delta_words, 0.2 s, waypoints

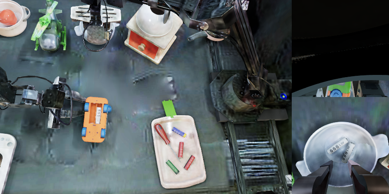R -57 665 482, 0 100 0, 100 0 7, 27. L -71 699 214, 91 41 2, 4 -16 99, 22. Camera 713, 16 92 35, 99 -17 0

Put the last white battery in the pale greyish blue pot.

R up 15 tipaway 0 open 1 L right 0 tipaway 0 close 22
